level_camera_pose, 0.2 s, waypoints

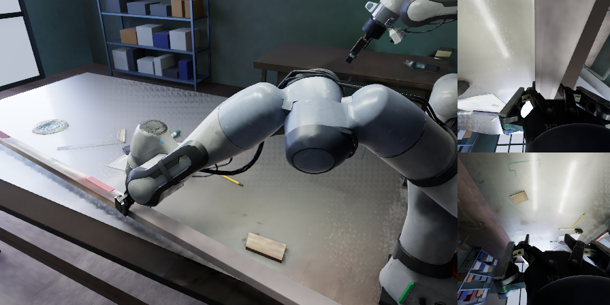R 471 321 1292, -42 88 23, -51 -2 -86, 88. L -303 660 813, -34 92 21, -57 -2 -82, 57. Camera 728, 0 49 87, 100 0 0
R618580573458588523449498414088 L424665453466592521443498418057

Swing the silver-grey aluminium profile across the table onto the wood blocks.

L423660455465591523444500417016
